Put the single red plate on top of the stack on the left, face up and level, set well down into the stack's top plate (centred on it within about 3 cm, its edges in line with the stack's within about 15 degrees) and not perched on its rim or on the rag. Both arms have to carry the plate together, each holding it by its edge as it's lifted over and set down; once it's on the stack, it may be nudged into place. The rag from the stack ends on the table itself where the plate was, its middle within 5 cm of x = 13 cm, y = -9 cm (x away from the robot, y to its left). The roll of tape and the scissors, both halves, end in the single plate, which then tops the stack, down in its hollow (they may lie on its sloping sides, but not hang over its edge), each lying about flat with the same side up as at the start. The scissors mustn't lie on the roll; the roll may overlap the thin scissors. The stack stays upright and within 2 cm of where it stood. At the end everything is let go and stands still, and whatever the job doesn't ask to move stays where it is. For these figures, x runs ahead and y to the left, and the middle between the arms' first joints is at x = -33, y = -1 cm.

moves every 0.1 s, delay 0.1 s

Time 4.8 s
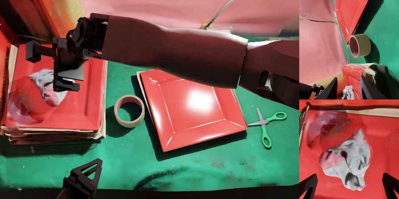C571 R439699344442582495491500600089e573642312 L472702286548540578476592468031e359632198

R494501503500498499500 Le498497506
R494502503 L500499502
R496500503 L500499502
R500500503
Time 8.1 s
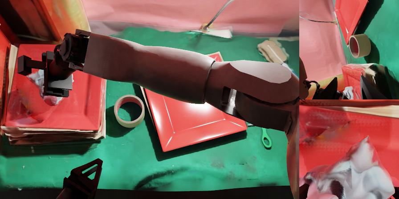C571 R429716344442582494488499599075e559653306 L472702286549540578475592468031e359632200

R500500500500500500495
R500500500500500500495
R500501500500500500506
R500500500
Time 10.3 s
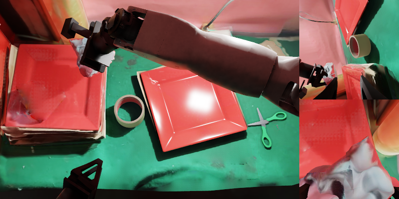C571 R461703362444582515524498597075e589652305 L472702286549540578475592468031e359632200

R534502514499511500500e526494497
R527502512500506499500
R527497518501507500500
R530497519501510500500
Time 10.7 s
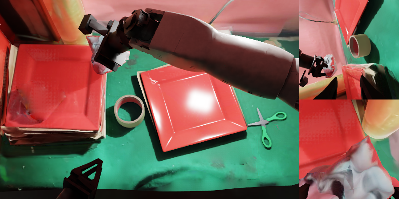C571 R471705366447582520534499594075e596651303 L472702286549540578475592468031e359632200

R535499519500511500500e523493496
R526505510499507500500e519486501
R526510511500506499500
R527508518501509500500
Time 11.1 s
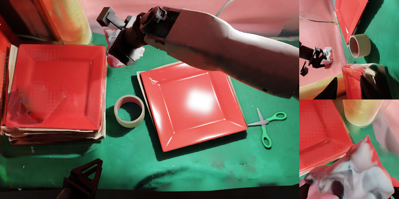C571 R483707372450582527546499589075e603650302 L472702286549540578475592468031e359632200

R527509518501509501500
R525522513500507501500e511499496
R523535509499506500500e508500497
R519532509499505499500
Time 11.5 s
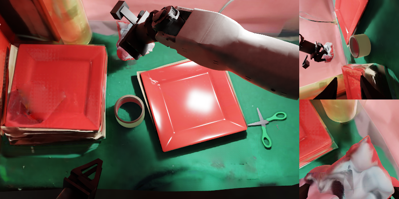C571 R490715375452582530553500585075e605651300 L472702286549540578475592468031e359632200

R510514508501504500500
R504513504
R500514503e497501501
R500516501e497501501
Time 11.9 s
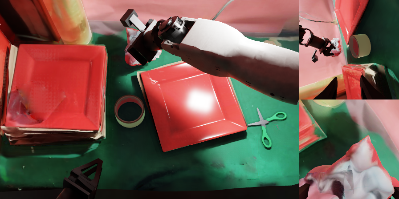C571 R493721378453582534557499582075e606652299 L472702286549540578475592468031e359632200

R500514500
R499509501
R498507501
R498506501
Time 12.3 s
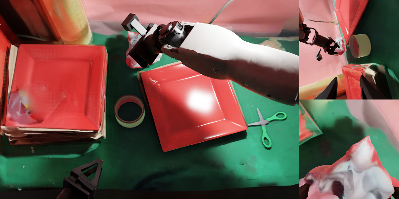C571 R493726378453582533557499582075e605653299 L472702286549540578475592468031e359632200

R499506501
R499508500
R499508499
R499504500
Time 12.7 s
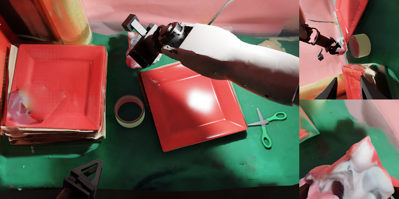C571 R493729378453582533557499582075e604654299 L472702286549540578475592468031e359632200

R499501500500500501516
R498499501500500501516
R499499501500500501510
hold
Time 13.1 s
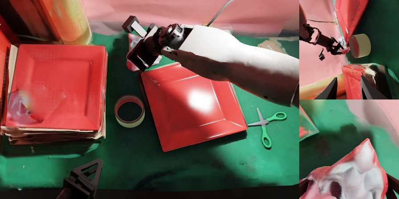C571 R493729378453582533557499582089e603654299 L472702286549540578475592468031e359632200

hold
hold
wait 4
R500489500
R500478500
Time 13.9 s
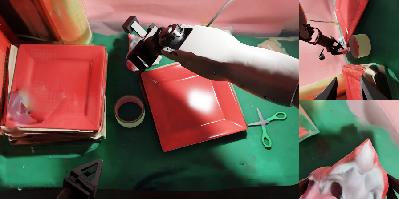C571 R493729378453582533557499582089e604654299 L472702286549540578475592468031e359632200

R502467499
R506462500
R508463497
R509470491500500499500
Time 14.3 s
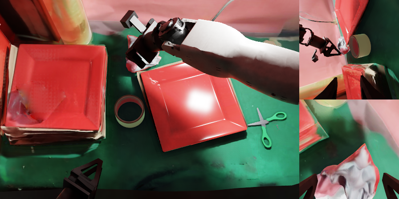C571 R493716377452581533557499582089e608651299 L472702286549540578475592468031e359632200

R506485477499498498495
R504496467499498497495e516493496
R502503469498498498492e512493497
R502504468498497498492
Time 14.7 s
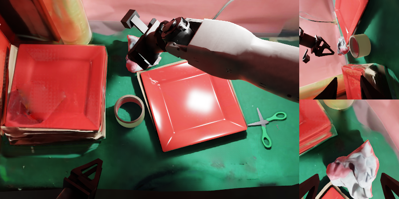C571 R494713365453583530554500584082e613648298 L472702286549540578475592468031e359632200

R502501469499498498492
R503502469499499498492
R502504466499498498492
R502507464498498497492e509499495
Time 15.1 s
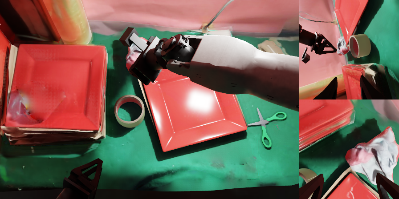C571 R494713355454584530553498585068e617648296 L472702286549540578475592468031e359632200

R502506466498498498492e509497496
R502502480499498499492
R502499487500499499492
R502498489500500499492
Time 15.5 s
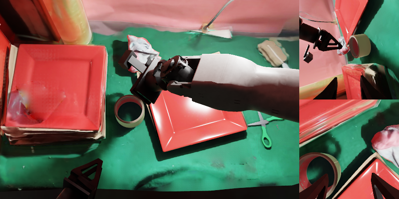C571 R494716343455586526550500586056e619649294 L472702286549540578475592468031e359632200

R502501487500499499492
R501501486500499499492
R502502489500499498492
R502502490499499499492e502495501
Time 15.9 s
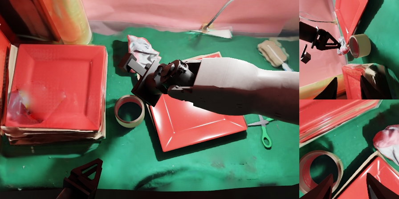C571 R494715340456586527550499587042e620649293 L472702286549540578475592468031e359632200

R502501492499500499492e502494502
R502501493500500499493
R501497496
R501497496
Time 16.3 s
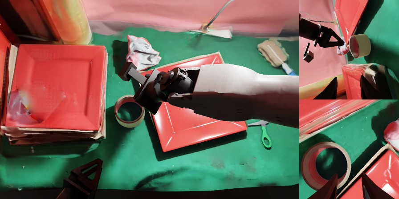C571 R495717335457587525549500587032e621649293 L472702286549540578475592468031e359632200

R501499498
hold
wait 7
R495508503
R491515506
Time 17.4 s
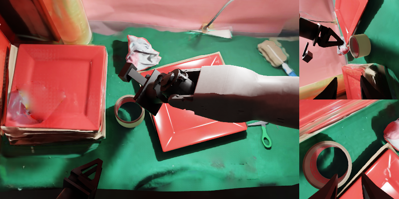C571 R495717335457587525549499587032e620649293 L472702286549540578475592468031e359632200

R489518507
R490513502
R494513498
R497512499
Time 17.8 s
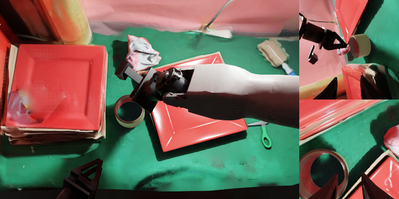C571 R492721338456586526550499587032e617650294 L472702286549540578475592468031e359632200

R498512500
R497510498
R496509498e496510496
R496509499e496511496
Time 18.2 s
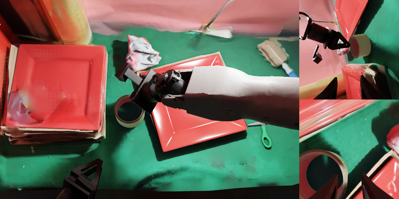C571 R492725339457586526550499587032e616652294 L472702286549540578475592468031e359632200

R498512497
R498508497
R498504498499499500494
R498502499499499500494
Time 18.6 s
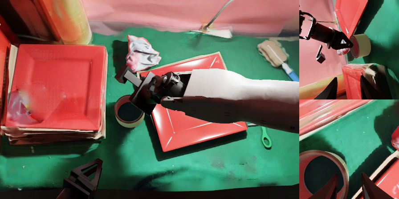C571 R491727338456586525550500587030e616654293 L472702286549540578475592468031e359632200

R499501499499499499488
R499501499500500499488
R498502498500500500488
R499502498500499500491
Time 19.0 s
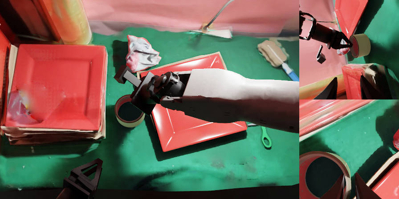C571 R491728338456586525549500587012e615654293 L472702286549540578475592468031e359632200

R500500500500500500493
R501500500500500500495
R500501499500500500495
R501501500500500500495
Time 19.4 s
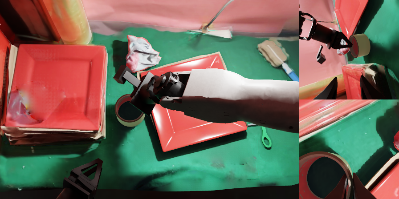C571 R491728338456586525549500587008e615654293 L472702286549540578475592468031e359632200

R500501500500500500504
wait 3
R501479500
R502459500
R514460498
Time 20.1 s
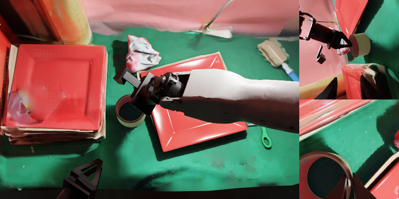C571 R491721335457587523548501588008e618652293 L472702286549540578475592468031e359632200

R526466505
R526485504
R530495502
R533499497
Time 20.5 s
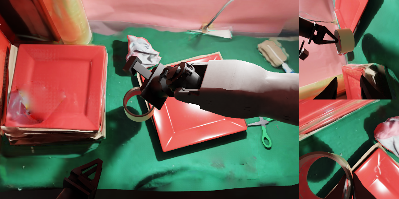C571 R501715337457587525549500587008e627647290 L472702286549540578475592468031e359632200

R535498495
R541498500
R539496501
R537494501
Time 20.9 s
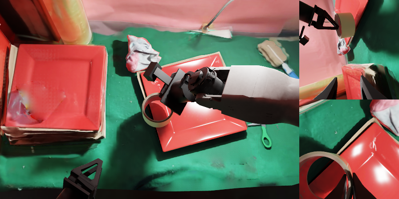C571 R514716335457587524549500587008e636643284 L472702286549540578475592468031e359632200

R536496500
R535498500
R531499499e521498477
R521498500e514503482
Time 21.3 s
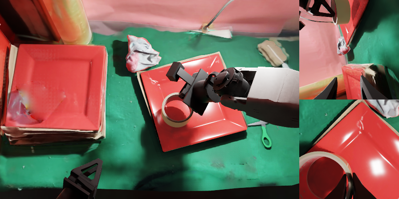C571 R527716334457587524549500587008e644640277 L472702286549540578475592468031e359632200

R511505500
R505514496
R502513497
R501509500
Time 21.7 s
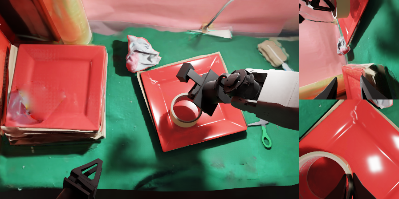C571 R531720334457587524549500587008e647641273 L472702286549540578475592468031e359632200

R501506501e499509495
R500504501e499510495
R500507498
R502509498
